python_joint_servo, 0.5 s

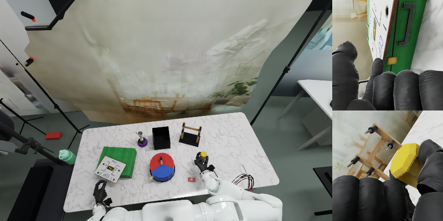R joints -93 -22 37 -114 -155 5 33, 405 -303 141, 75 -58 -32, -61 -79 3, 42, tips -2 -109 204, -2 -166 202, -9 -122 125, 3 -126 100, 12 -120 79. L joints 151 -26 -86 -108 -52 -34 45, 297 434 120, 93 -35 13, 33 62 -71, 38, tips -26 116 220, -21 162 201, -22 124 120, -8 125 110, 5 126 101. Camera -46 -7 1296, 62 -4 -78, -10 -99 -3
right.servo_j([-1.627, -0.386, 0.653, -1.982, -2.711, 0.080, 0.574])
right.gripper.move(0.042)
right.move_thumb(-0.002, -0.109, 0.204)
right.move_index(-0.002, -0.166, 0.202)
right.move_middle(-0.009, -0.122, 0.125)
right.move_ring(0.003, -0.126, 0.100)
right.move_little(0.012, -0.120, 0.079)
left.servo_j([2.628, -0.450, -1.507, -1.890, -0.914, -0.585, 0.788])
left.gripper.move(0.038)
left.move_thumb(-0.026, 0.116, 0.220)
left.move_index(-0.021, 0.162, 0.201)
left.move_middle(-0.022, 0.124, 0.120)
left.move_ring(-0.008, 0.125, 0.110)
left.move_little(0.005, 0.126, 0.101)

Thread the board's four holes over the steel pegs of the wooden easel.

right.gripper.move(0.029)
right.move_thumb(-0.003, -0.109, 0.204)
left.servo_j([2.650, -0.508, -1.541, -2.035, -1.224, -0.544, 0.770])
left.gripper.move(0.036)
